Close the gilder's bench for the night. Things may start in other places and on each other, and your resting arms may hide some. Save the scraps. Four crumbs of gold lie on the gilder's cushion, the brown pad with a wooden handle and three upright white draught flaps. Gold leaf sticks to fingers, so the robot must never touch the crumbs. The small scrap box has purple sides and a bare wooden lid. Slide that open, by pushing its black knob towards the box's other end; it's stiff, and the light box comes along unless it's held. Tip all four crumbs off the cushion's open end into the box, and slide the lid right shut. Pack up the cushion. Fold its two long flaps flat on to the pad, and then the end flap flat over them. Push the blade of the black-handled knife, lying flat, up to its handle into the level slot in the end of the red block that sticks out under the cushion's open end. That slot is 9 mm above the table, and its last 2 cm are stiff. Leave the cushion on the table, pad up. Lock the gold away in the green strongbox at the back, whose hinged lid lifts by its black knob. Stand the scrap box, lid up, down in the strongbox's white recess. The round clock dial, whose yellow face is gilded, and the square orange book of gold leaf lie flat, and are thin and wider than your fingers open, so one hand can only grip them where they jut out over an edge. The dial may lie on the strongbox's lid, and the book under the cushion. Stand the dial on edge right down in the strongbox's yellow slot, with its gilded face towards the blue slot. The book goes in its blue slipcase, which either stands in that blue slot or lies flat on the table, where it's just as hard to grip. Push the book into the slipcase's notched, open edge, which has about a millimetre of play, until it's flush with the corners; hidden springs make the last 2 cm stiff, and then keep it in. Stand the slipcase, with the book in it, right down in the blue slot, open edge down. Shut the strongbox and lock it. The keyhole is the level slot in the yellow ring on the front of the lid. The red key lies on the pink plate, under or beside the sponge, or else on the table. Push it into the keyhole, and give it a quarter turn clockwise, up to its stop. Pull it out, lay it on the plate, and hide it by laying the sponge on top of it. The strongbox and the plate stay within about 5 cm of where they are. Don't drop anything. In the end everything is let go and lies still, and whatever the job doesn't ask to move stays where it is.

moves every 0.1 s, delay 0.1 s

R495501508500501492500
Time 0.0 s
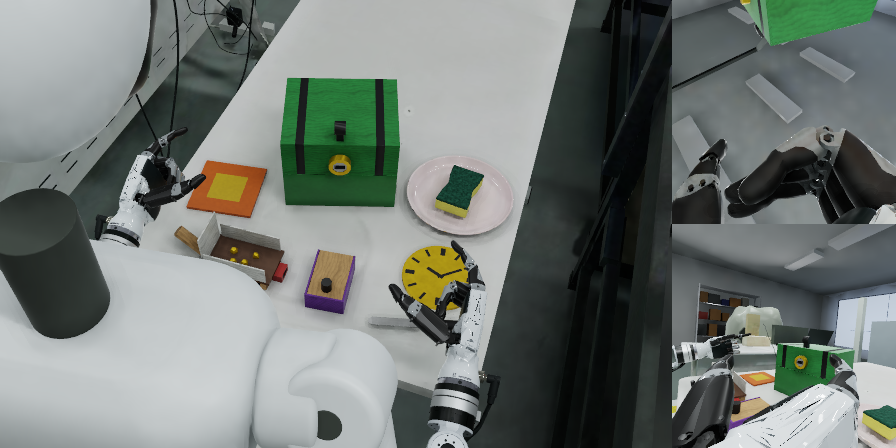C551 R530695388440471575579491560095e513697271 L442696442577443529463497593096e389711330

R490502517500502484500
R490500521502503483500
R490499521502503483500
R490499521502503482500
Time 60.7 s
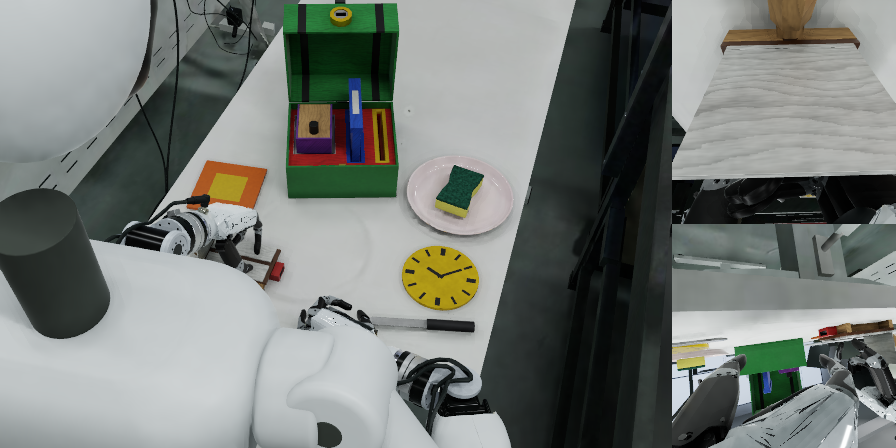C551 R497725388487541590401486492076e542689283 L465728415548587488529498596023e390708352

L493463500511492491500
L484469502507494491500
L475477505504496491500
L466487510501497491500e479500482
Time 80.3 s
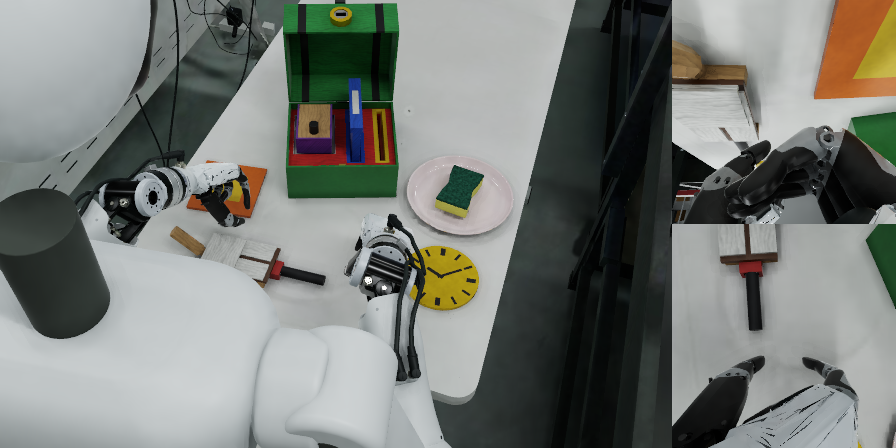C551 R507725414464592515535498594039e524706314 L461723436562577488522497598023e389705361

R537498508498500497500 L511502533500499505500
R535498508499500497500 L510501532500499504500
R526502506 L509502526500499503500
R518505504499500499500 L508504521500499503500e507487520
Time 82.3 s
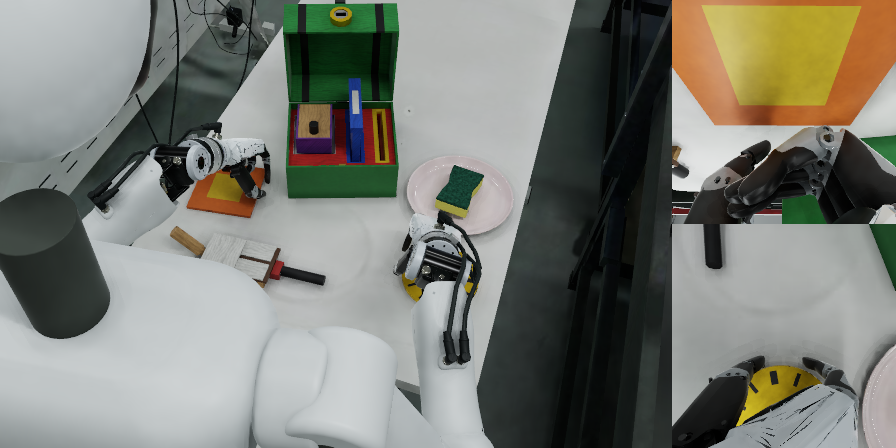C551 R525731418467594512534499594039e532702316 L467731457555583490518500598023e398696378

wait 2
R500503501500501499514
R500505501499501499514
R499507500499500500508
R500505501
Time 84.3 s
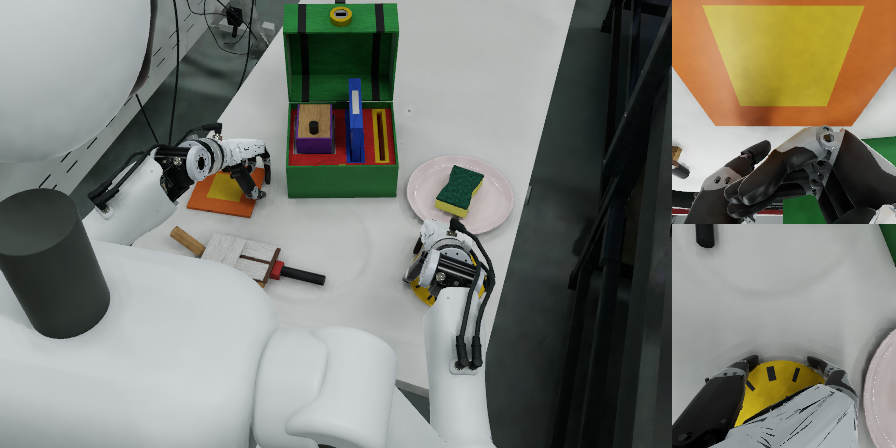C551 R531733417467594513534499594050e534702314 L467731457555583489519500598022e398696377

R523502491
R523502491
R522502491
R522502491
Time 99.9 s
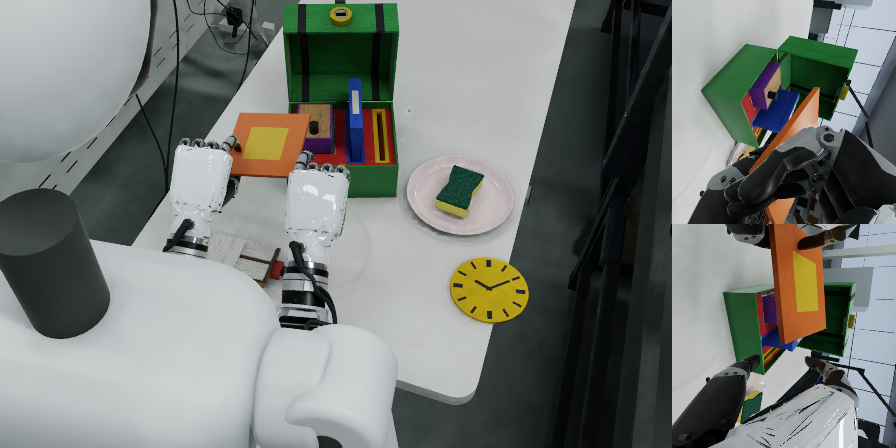C551 R489687423506540591503409540046e510709303 L462690436552533579504407536008e393711338

R495500507 L499494500493501513497
R489501514 L500496500494501511497
R487500516 L501498500497500506497
R489499513e500501518 L501498500
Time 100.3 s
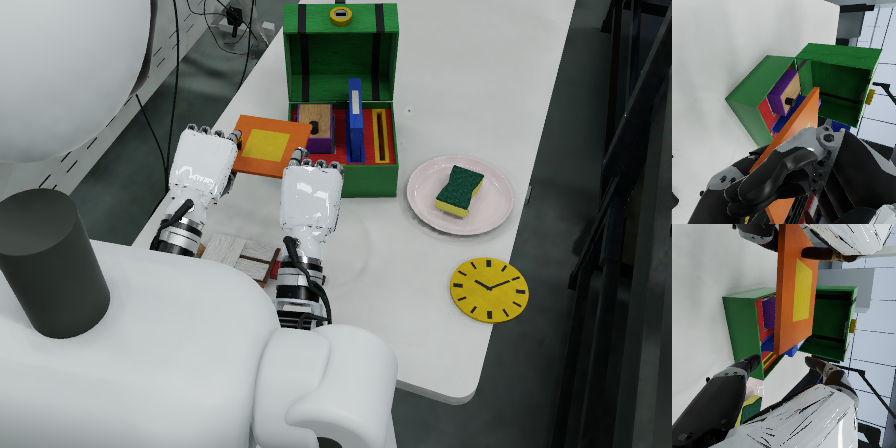C551 R487688426506541591503409541046e509709305 L462689436546549574520413545008e389710341

R491498510e504500516
R497498507
R497499506 Le497499505
R496500506 Le496499505
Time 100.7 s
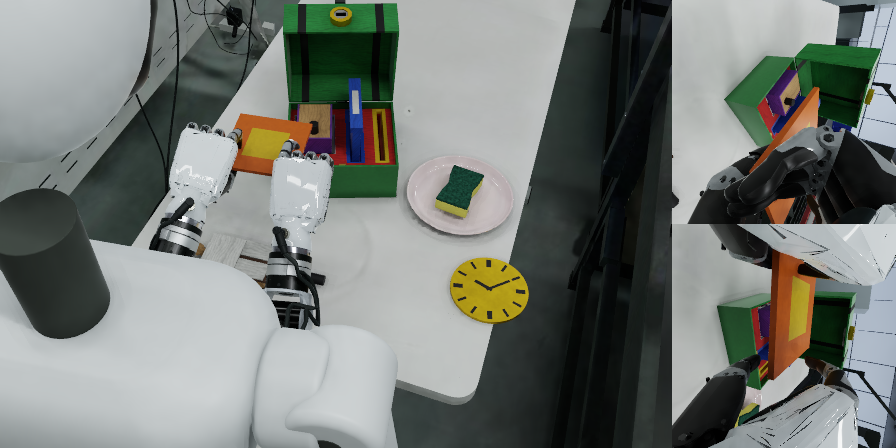C551 R484688430506541591503409541046e508709311 L462688436545549574520413545008e389710341

R495499506
R495499505e506499510
R495499505501499499500e508499511
R499499506
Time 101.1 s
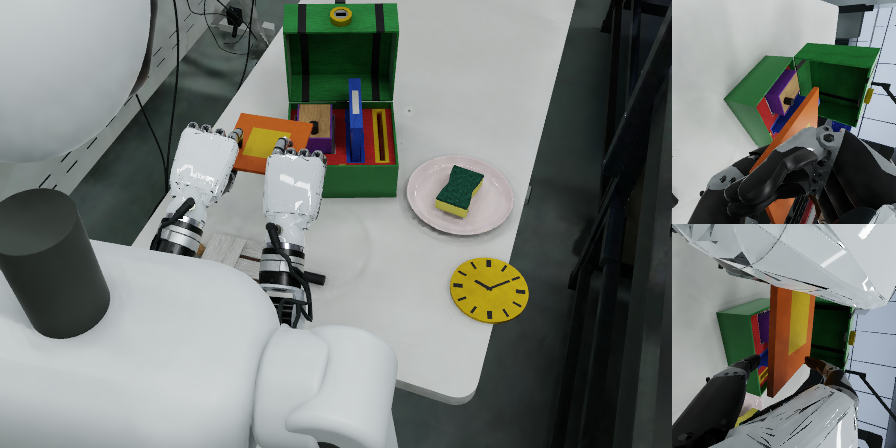C551 R481688431505541591504409541046e508709313 L462688436545549574520413545008e389710342

R499499504
R499499502
hold
hold
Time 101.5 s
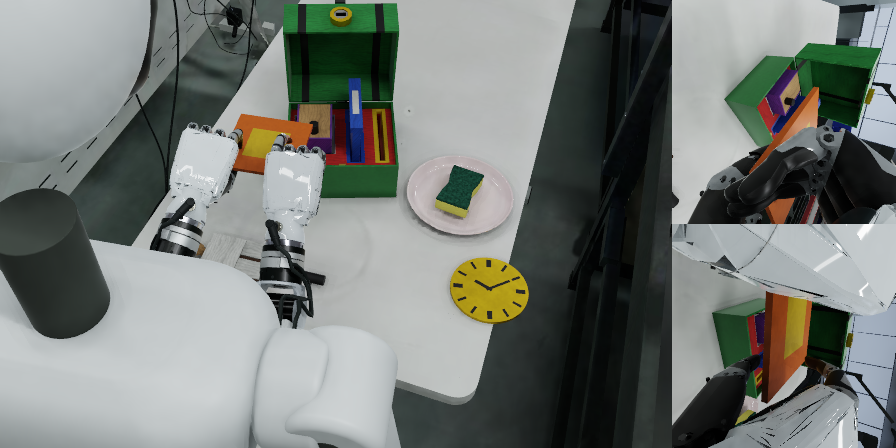C551 R481688433505540592502408540046e509709315 L462688436545549574520413545008e389710342

hold
R500500500500501500460
R500500500500501500460
R500500500499500501491
hold
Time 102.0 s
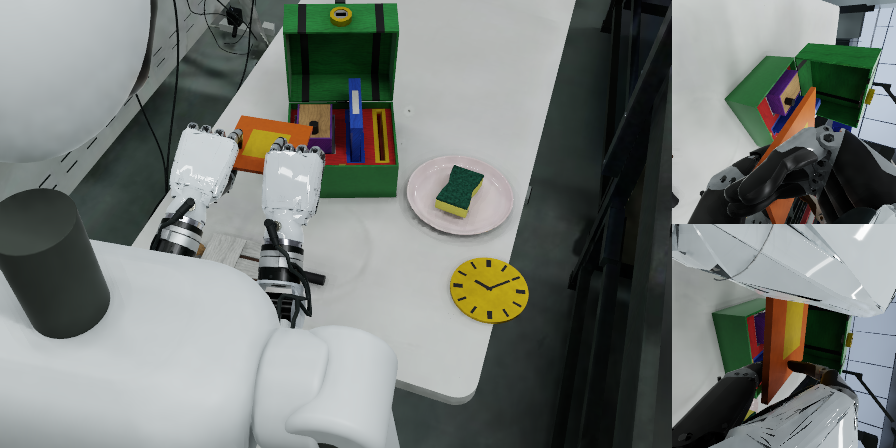C551 R481688433506540591502408540007e509709316 L462688436545550574520413546008e389710343

hold
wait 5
L500500500500500500540
L500500500500500500540
L500500500500500500531
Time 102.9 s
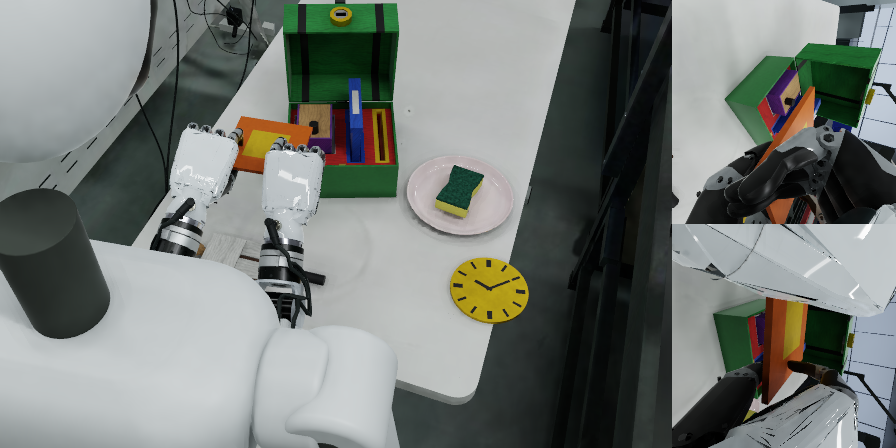C551 R481688433505541591503409541007e509709315 L462688436545549574520413546025e389710343

L500500500500500500515
L500500500500500500508
hold
hold
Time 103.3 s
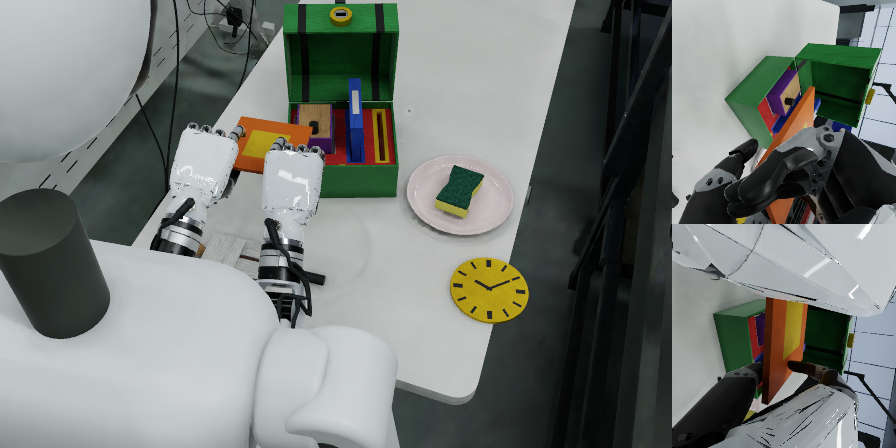C551 R481688433505541591503409541007e509709315 L462688436545549574520413546045e388710342

hold
L486498496
L471496492
L478500494
R509501497501500499499 L487501497499501503500
R518502493e521497493 L489500498499502506500
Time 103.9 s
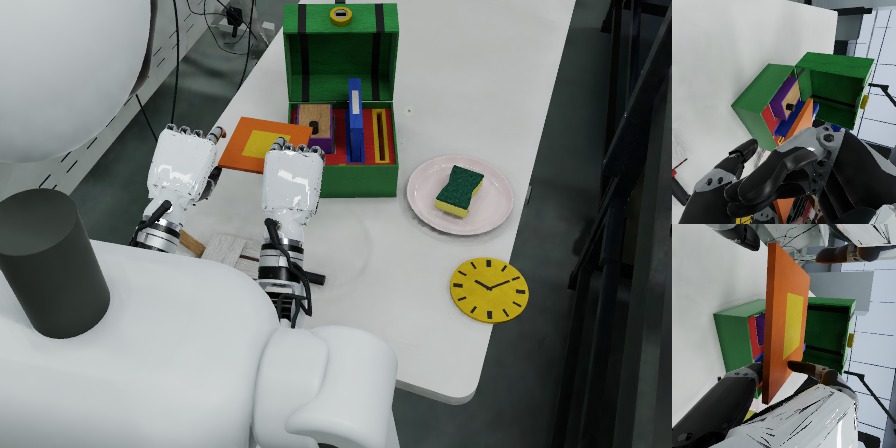C551 R481688433505540591503409540007e510709315 L455687434545549574521413545045e382709341

R527504489502500498499e528495487 L498501503500502509500
R532504487502499497499 L511503506500502511500
R535506486501499497499 L517502508500502511500
R520505490501499497499 L511500504500501506500
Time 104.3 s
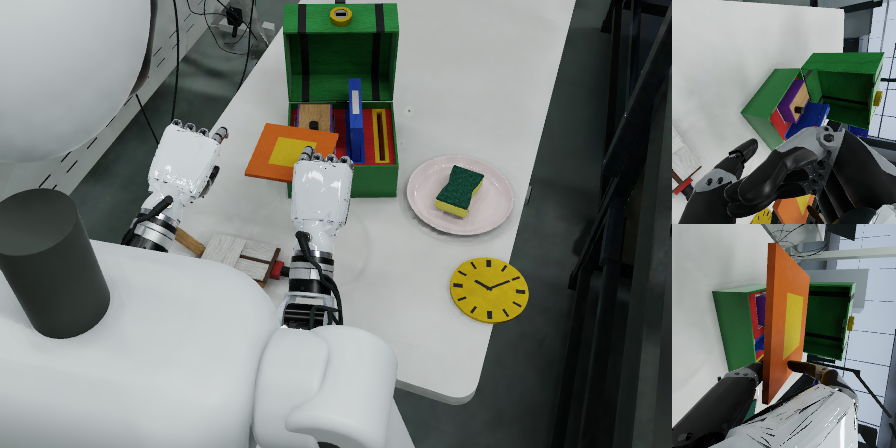C551 R492689429505538592502407538007e519707310 L456688435540556572534417545045e379708344

R520505490501499497499 L512501505500502507500
R527504488 L517504507499503511500
R534506486501500497499 L520502509500503512500
R519505491 L513499505501501506500e511500508
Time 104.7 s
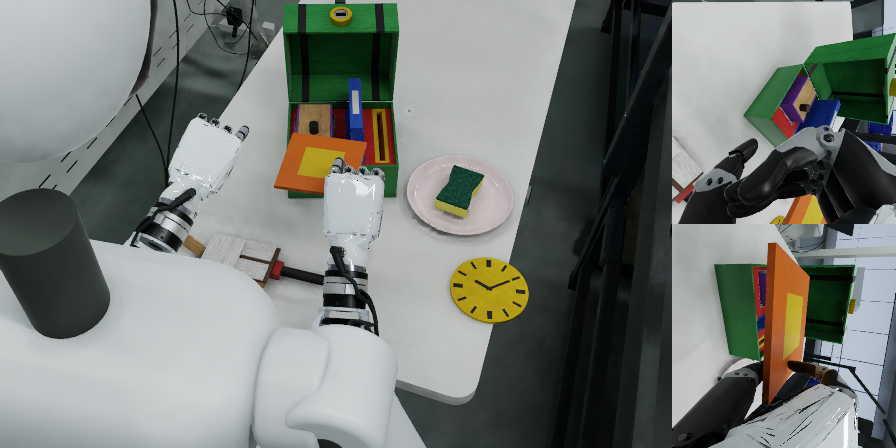C551 R503690424505535593499406535007e527704304 L462689437535561571546423544045e382708350

R520506491500499498499 L512500505500501507500e511499508
R527505488501499498499 L516504507499502511500
R534507486501499497499 L519501509500503511500
R519507491 L513500506500502506500
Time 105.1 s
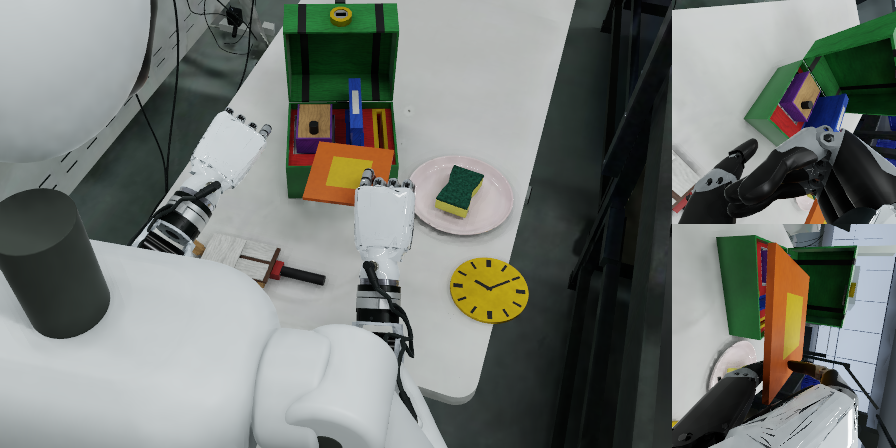C551 R514690420505533594497406533007e533701299 L468689440528566570557430543045e387707355

R520507491500500497499 L512500506500501507500
R527505488502499498499 L517503507500502511500
R534507486 L521501508500503512500
R519507491 L512500505500502507500
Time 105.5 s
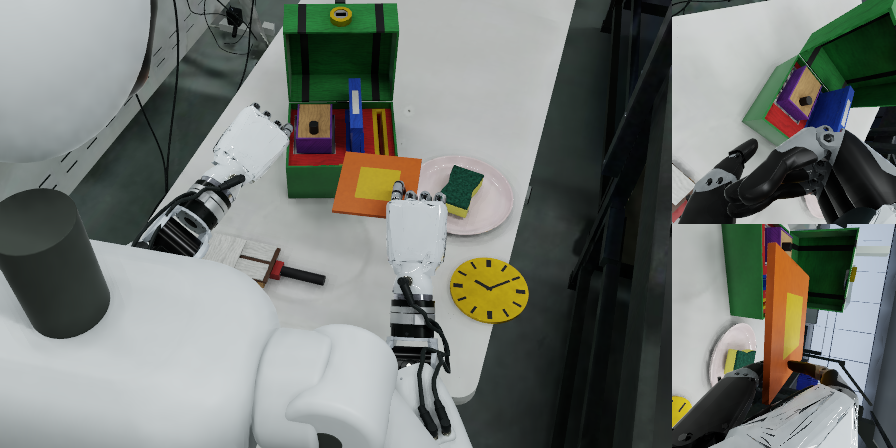C551 R524692416505530595495405530007e539697294 L474690443521569569567438541045e391705361

R519506491500499497499 L513499506501502507500
R527505488502499497499 L518503508500502511500
R533507487e508491490 L520501508500502512500
R517506493 L524501510500503514500e517483528
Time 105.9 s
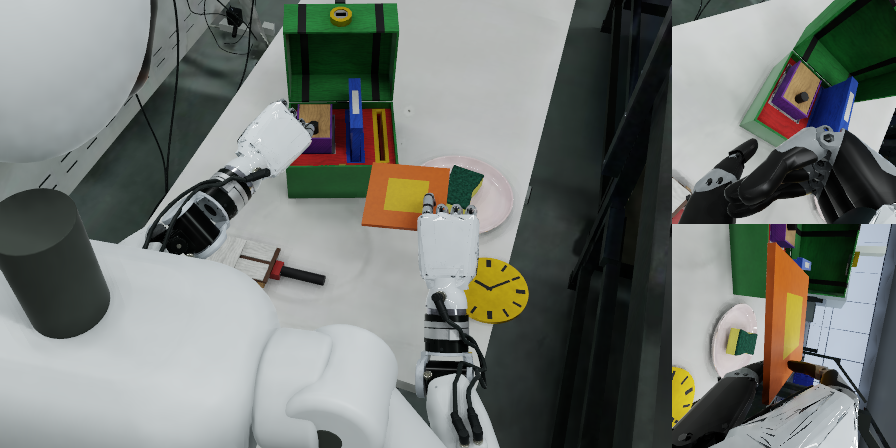C551 R535693412505528596492404528007e543693291 L480691445514572568576448539045e396702368

R504505497 L529502512500504517500e521478532
R499502499 L531500513501505518500
L531500513500505518500
L518500508500502510500
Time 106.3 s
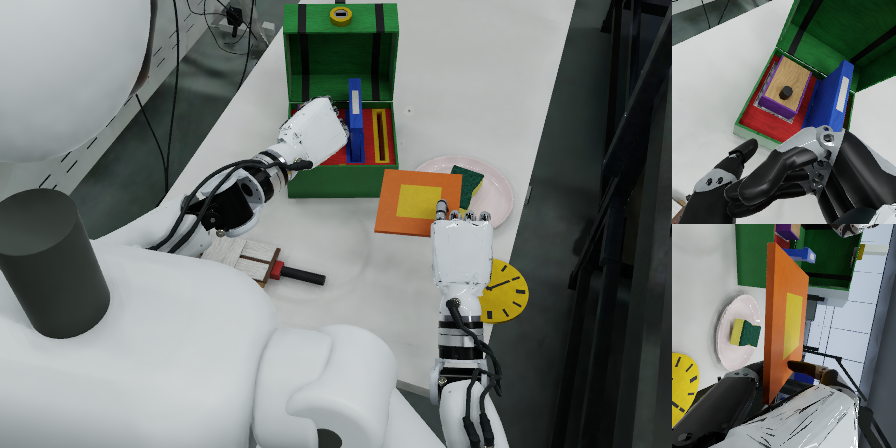C551 R538694411505529596492405529007e543692289 L491693450499574567589470534045e405694379

L517498507501502508500
L518503508500502512500e516477519
L519501507500502511500e517474520
L511497505501501506500
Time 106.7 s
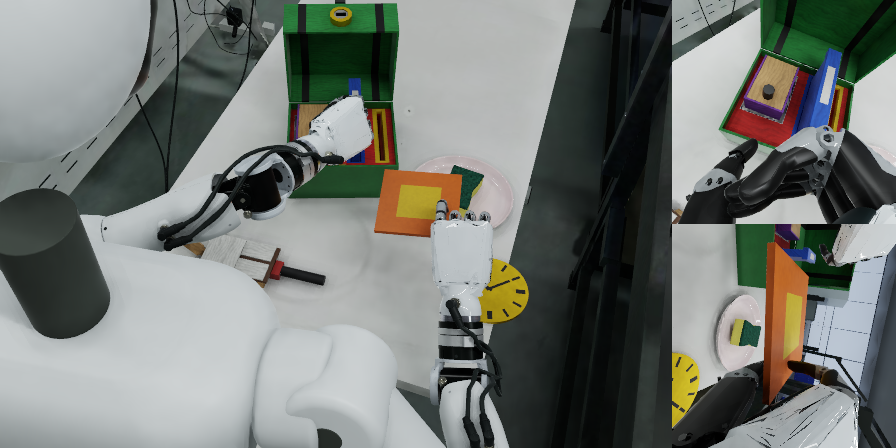C551 R537694411505529596492405529007e543692289 L498694453491574567593482532046e411688385

L509499503500501505500
L509502504500502506500
L510501504500502506500
L508501503500501505500e507484510
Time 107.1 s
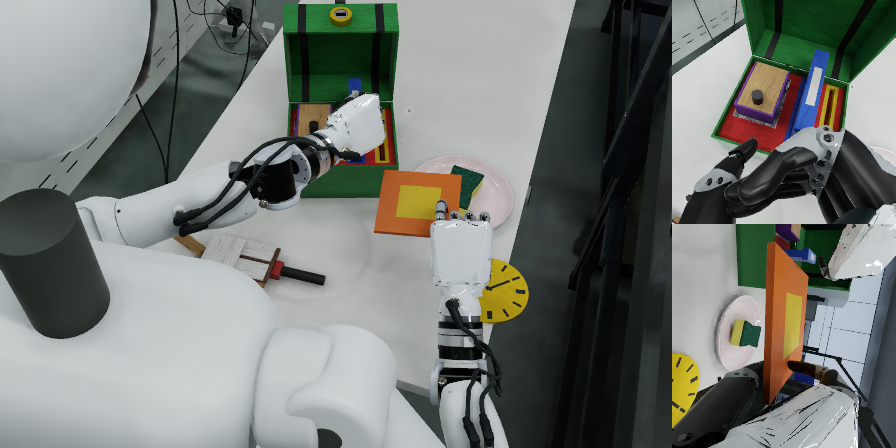C551 R537694411505529596492405529007e543692289 L503694455485572568595492529046e416682388

L508500502500501504500e505484510
L505499504501500504500
L505500503500500504500
L506501502500501504500
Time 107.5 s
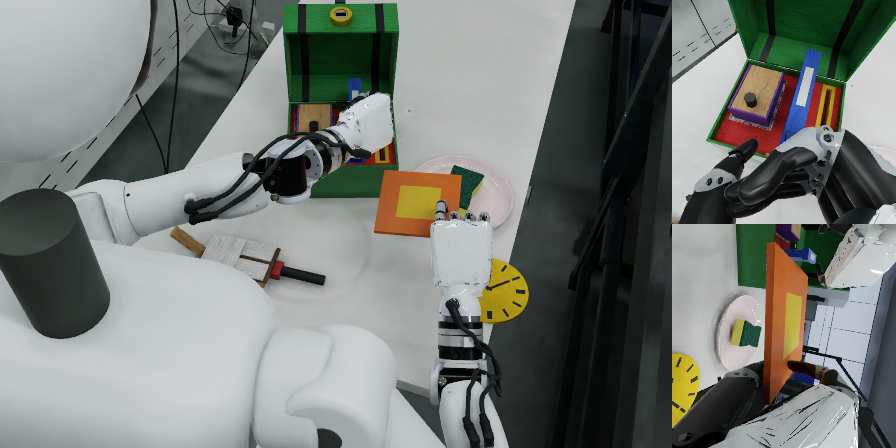C551 R537694411505529596492405529007e543692289 L505694456482571568596497528046e419677391

L504500501
L502501500e500492505
Le499493505
L498499502
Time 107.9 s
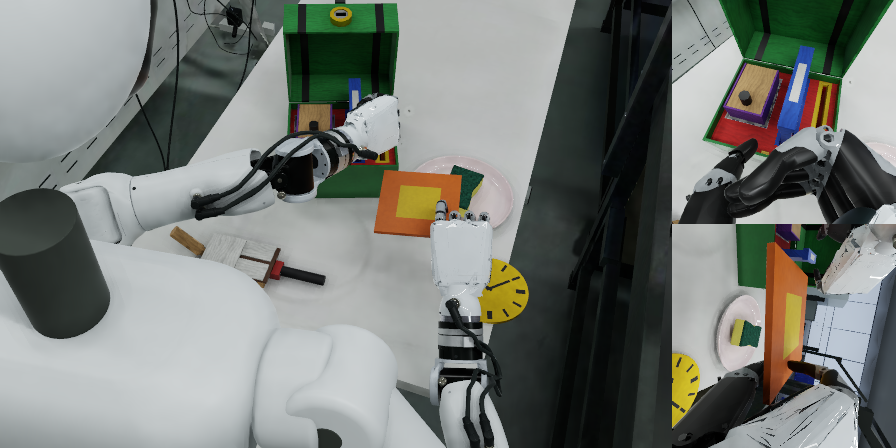C551 R537694411505529596492405529007e543692289 L507695456481571568596499527046e421675392

hold
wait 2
L499507510
L499512517
L499508513
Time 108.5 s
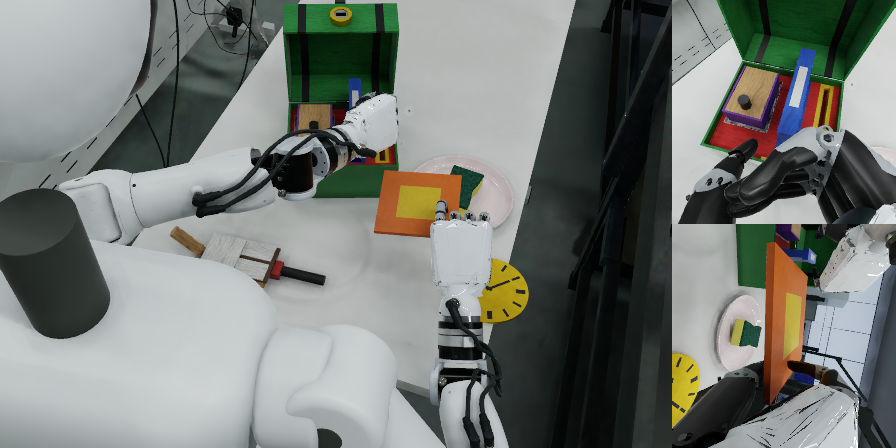C551 R537694411505529596492405529007e543692289 L506697459481571568596500528046e421674393

L501505509
L502505510e502491504
L500506510e502491505
L499503509
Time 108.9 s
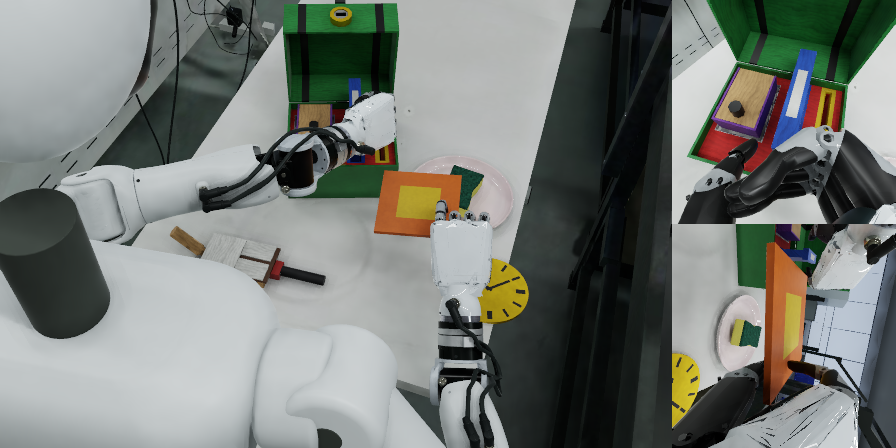C551 R537694411505529596492405529007e543692289 L507700464481571568596500528046e421672393

L499503506
L501503505
L502503505
L502503505
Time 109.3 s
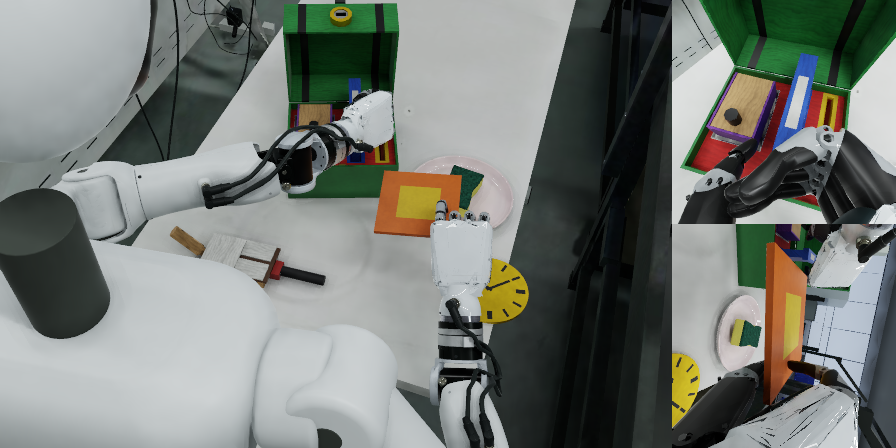C551 R537694411505529596492405529007e543692289 L506701467480571568596500528046e422671394

L501503505
L501502504e501493503
L501500501e501493504
L501498501
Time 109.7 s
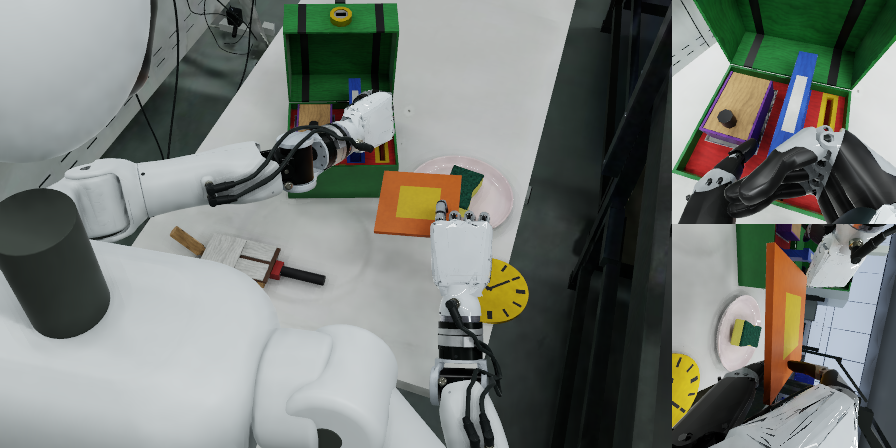C551 R537694411505529596492405529007e543692289 L506703468481571568596500528046e423670394

hold
hold
hold
hold
L501500500499500500460
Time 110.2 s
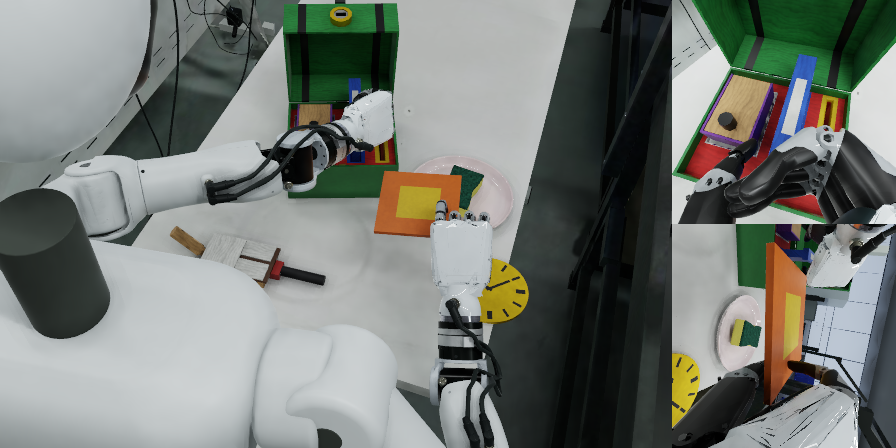C551 R537694411505529596492405529007e543692289 L506703468480571568596500528046e422669394

L500500500499500500460
L500500500500500500476
L500500500500500500484
L499500500500500500484
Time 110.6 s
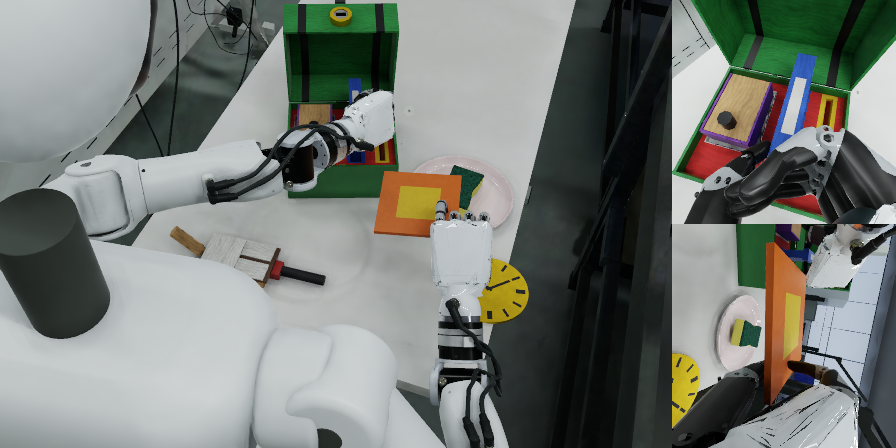C551 R537694411505529596492405529007e543692289 L506703468480571568596500528022e423669394

L500500500500500500484
L499496501
L499491501
L500485501
L500482501
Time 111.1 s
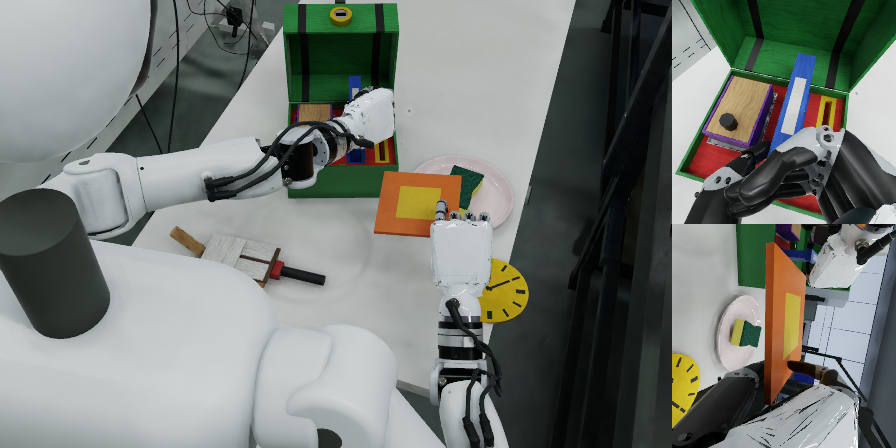C551 R537694411505529596492405529007e543692289 L506701468480571568596500528022e422668395

L500479501
L499477501
L499476501e497483509
L500476501e497482509
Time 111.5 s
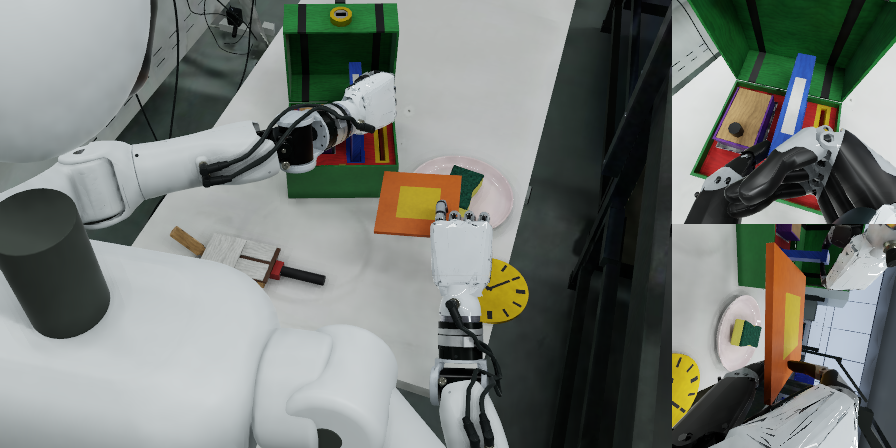C551 R537694411505529596492405529007e543692289 L506693468481571567596500528022e422665397

L500475499
L500477495
L500478487
L500479481
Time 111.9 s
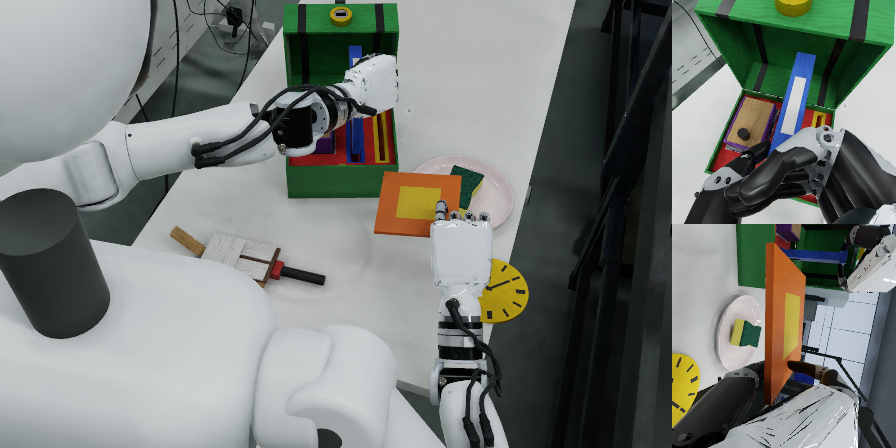C551 R537694411505529596492405529007e543692289 L506685467480571568596500528022e421660399

L501488487
L500496497
L498500501
hold
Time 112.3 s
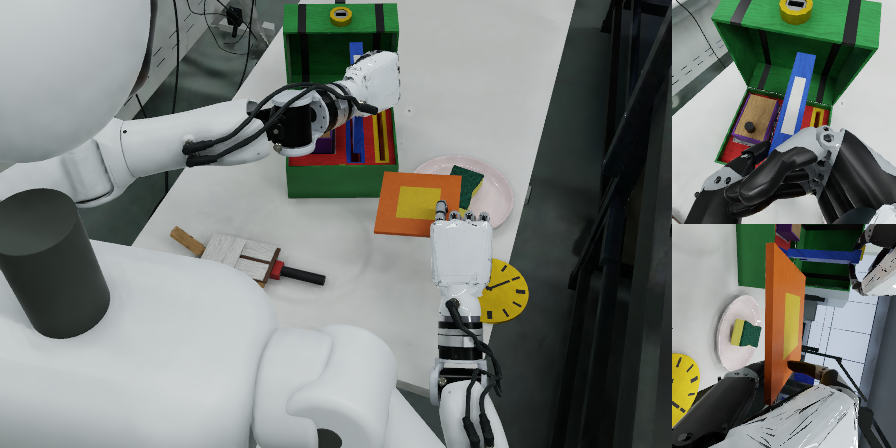C551 R537694411505529596492405529007e543692289 L507680462481571568596500528022e419659400

hold
hold
L492501496499501492490
L484502491499502484490
L478507491498502482490
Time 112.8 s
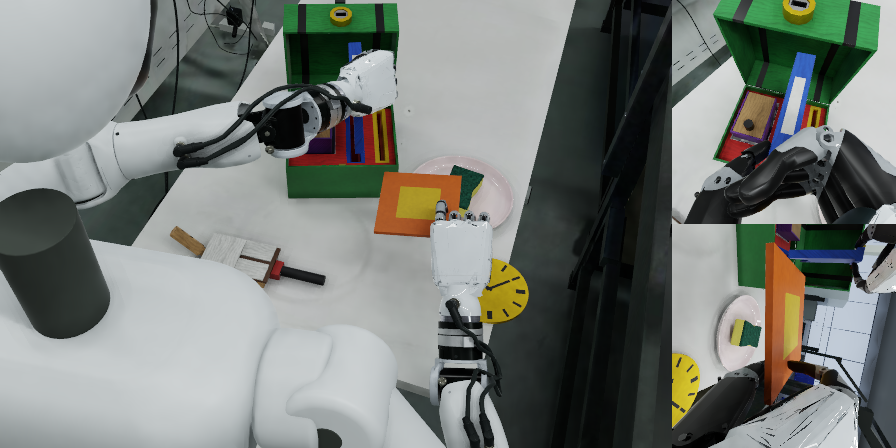C551 R537694411505529596492405529007e543692289 L505679461487572568596492526022e415661400

L479508490498502482490
L479507490499502482490
L480508490498502482490
L479508490498502482490
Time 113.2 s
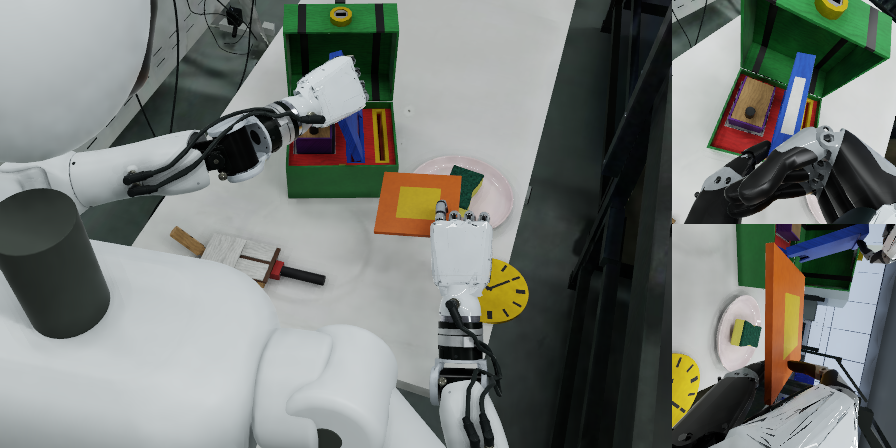C551 R537694411505529596492405529007e543692289 L497680457510574567591467523022e400672398

L479507490498502482490
L479507490498501482490
L479507490498501482490
L480508489498502482490
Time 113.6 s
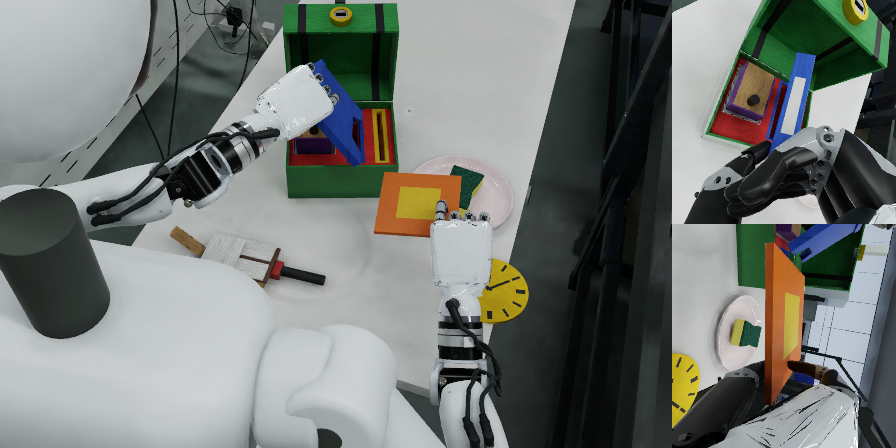C551 R537694411505529596492405529007e543692289 L489681453532569565580444521022e387682391

L479508489498502482490
L479508489498502482490
L479508490498502482490
R497497506 L479508490498501482490
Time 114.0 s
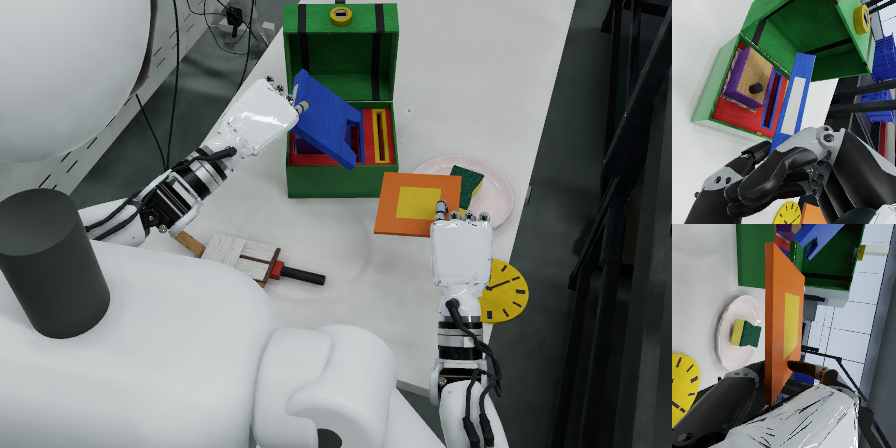C551 R537694411505529596492405529007e543692290 L481683448552559562562424519022e378690382

R495494512 L480508490498501482490
R491486522 L483507491498501485490
R487481529502500502500 L484507493498501488490
R486477532502500502500 L486505493499501488490
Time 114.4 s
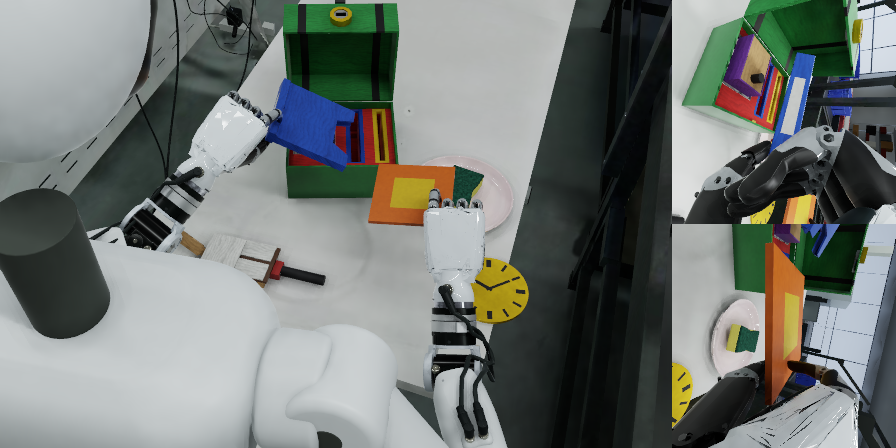C551 R535693416505531595492405531007e543693294 L474684444566545560542412520022e373696372

R491483520 L491505497499500493490
R490483519 L491506496498500493490
R486486522501500501500 L489503493499501489490
R486483523502500502500 L489505493499501489490
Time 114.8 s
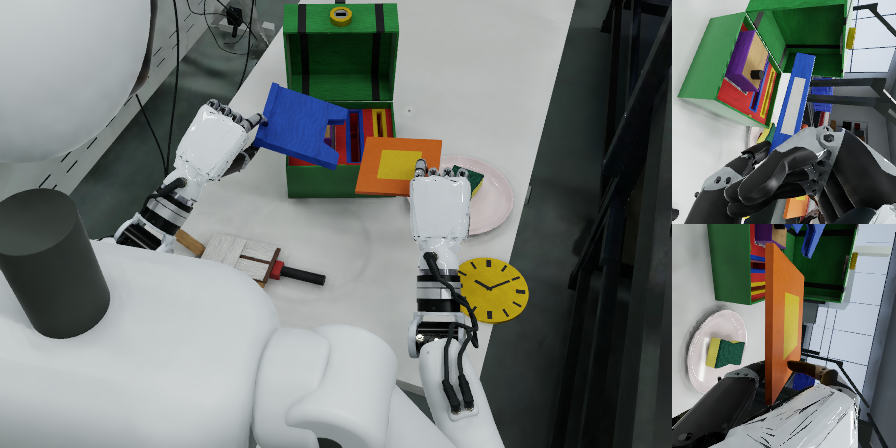C551 R531688424505531595493405531007e542696301 L470685442572537559532407520022e372698367

R491488514 L493504496499500494490
R490493509 L491504495499501492490
R488497507 L489503493499502488490
R488496506 L488506494498501489490
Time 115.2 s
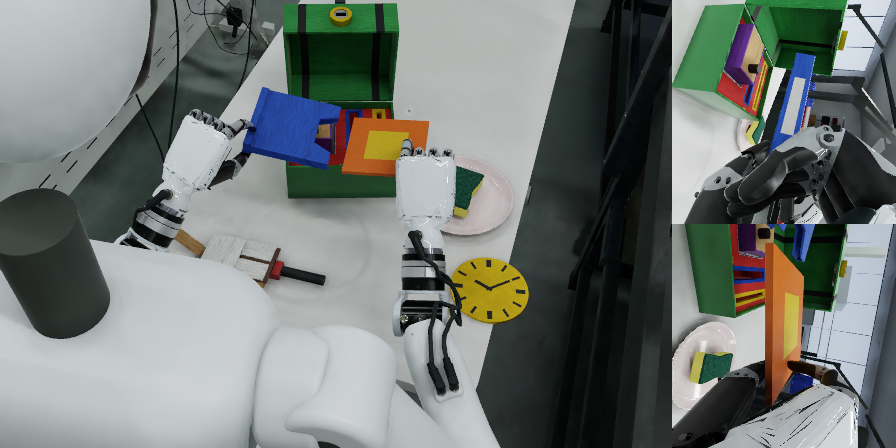C551 R526684430504530595494405530007e540698307 L467685440577527557519404520022e371701362

R490497504 L491504495499500491490
R490497503 L494504496499500493490
R492497502 L496503496499501495490
R493497501 L495502497499501495490
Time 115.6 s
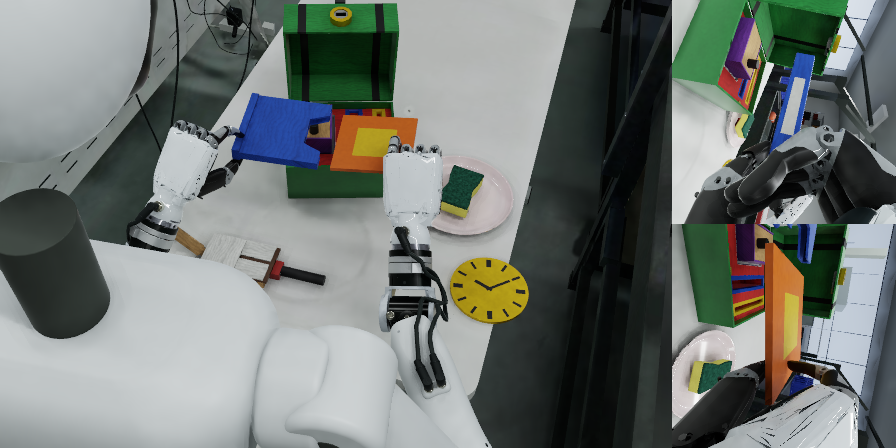C551 R521684432505530595494405530007e538700309 L462686438581517556506402521022e372703357

R493498501 L495502497499500495490
R493498502 L496503497499500496490
R494498502 L497502497500500496490
R496497501 L498502499
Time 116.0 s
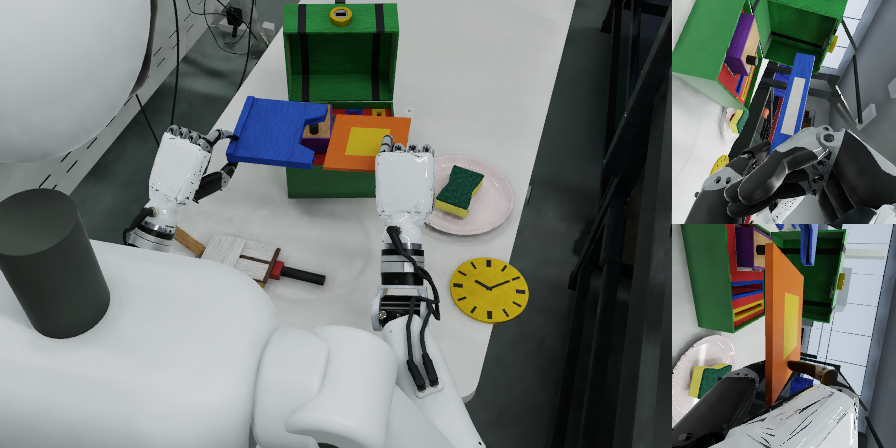C551 R519684432504530595494405530007e536700310 L460687437583512555500402522022e372704355

R498498501 L500502499
R499498500
R500498500
hold
R500498500
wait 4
R497499501501500502500
R495499502502500503500
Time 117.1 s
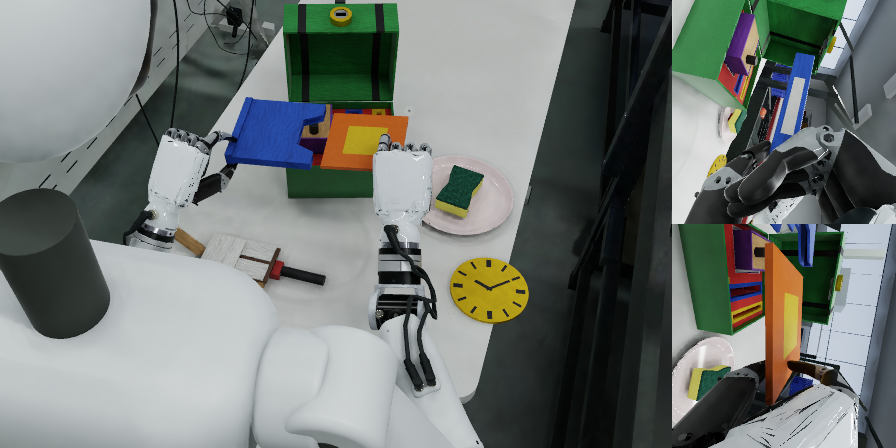C551 R518684433504529596494404529007e536701310 L460687436583511555498402522022e372704355

R495501503502500503500
R497502502
R499501501
hold
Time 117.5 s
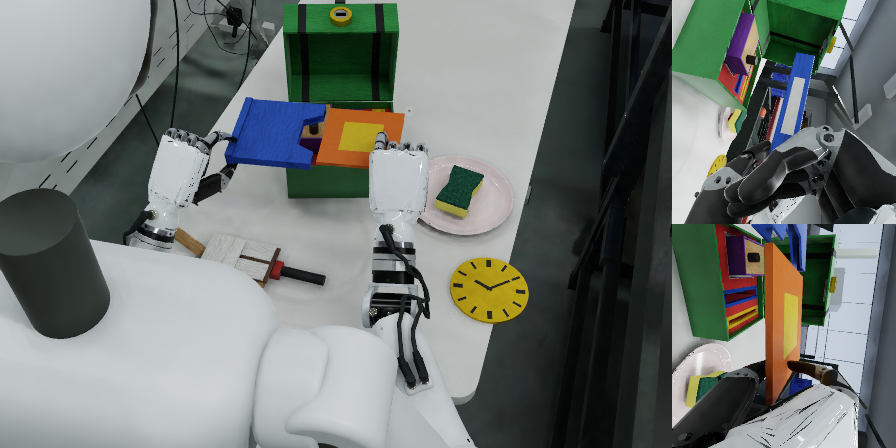C551 R517683433504527596497404527007e534702311 L460687436583511555498402522022e372704355

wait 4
R497502500
R496503500
R496503500
R496502501
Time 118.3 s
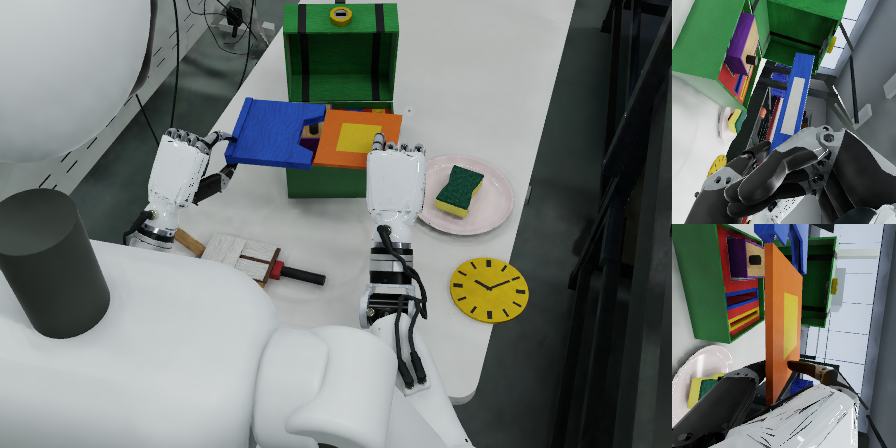C551 R516684433503527596498404527007e533702312 L460687436583511555498402522022e372704355

R496501501
R497500501
R497500500
R496500500
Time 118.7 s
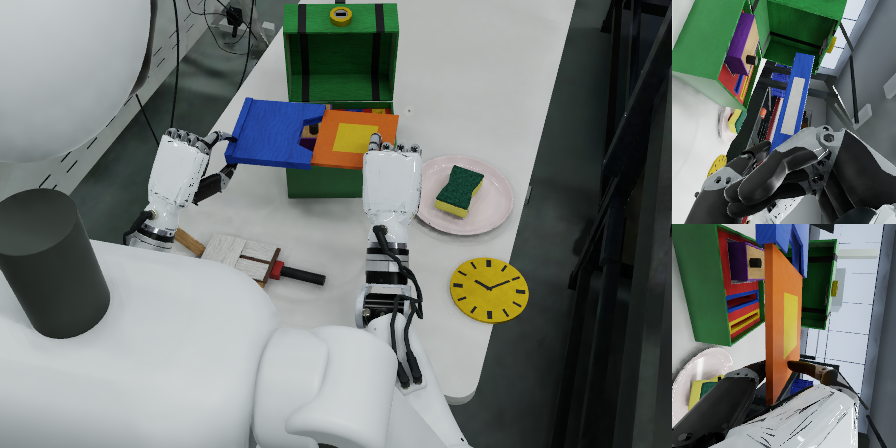C551 R514684434503527596498404527007e532702312 L460687436583511555498402522022e372704355

R495501501
R494500501
R496500500
R497500500
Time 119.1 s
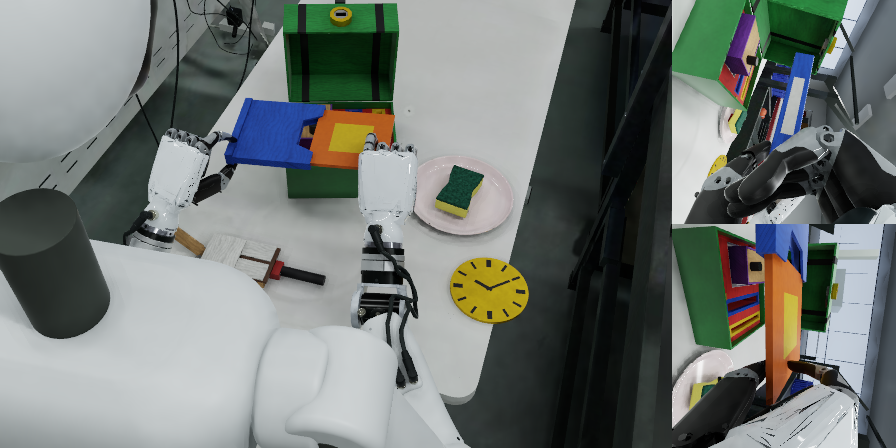C551 R513684434503527596498404527007e531703312 L460687437583511555498402522022e372704355

R497500500
R498500500
hold
hold
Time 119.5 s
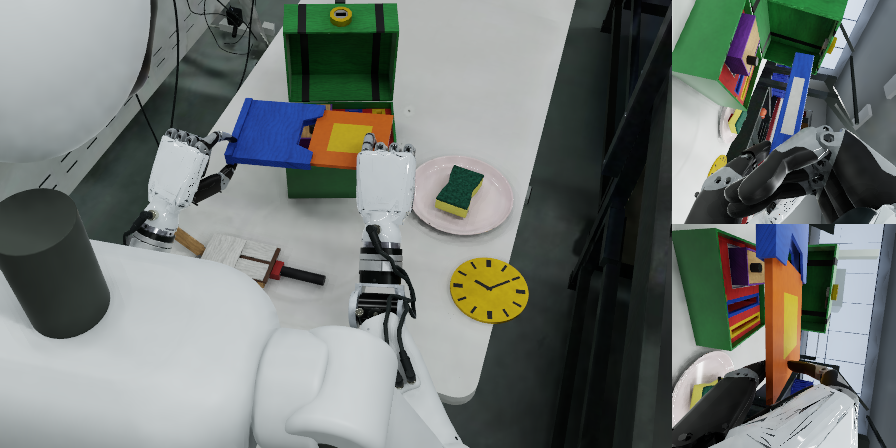C551 R512684434504527596498404527007e531703313 L460687437583511555498402522022e372704355

R495500501
R491500501
R490501502
R490501502
R489501502
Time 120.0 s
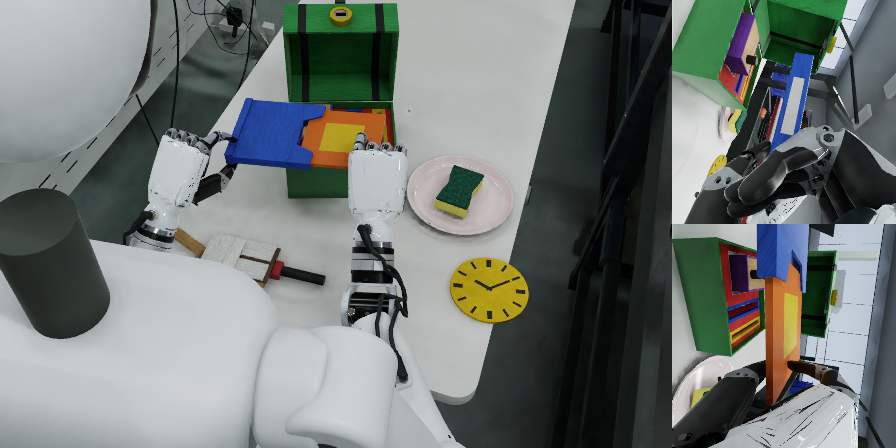C551 R509685434503527596497404527007e529704313 L460687436583511555498402522022e372704355

R487501503
R486501503
R485501503
R485501503
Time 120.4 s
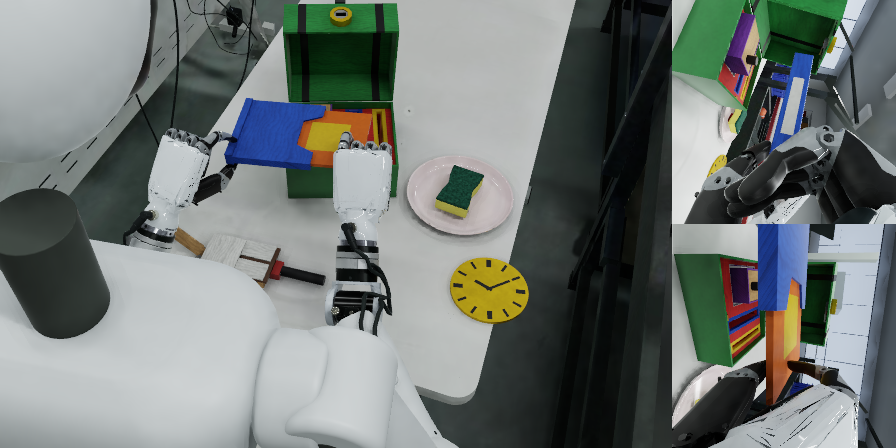C551 R503685435503527596497404527007e526705315 L460687436583511555498402522021e372704355

R485501503
R486500503
R488500502
R491500502
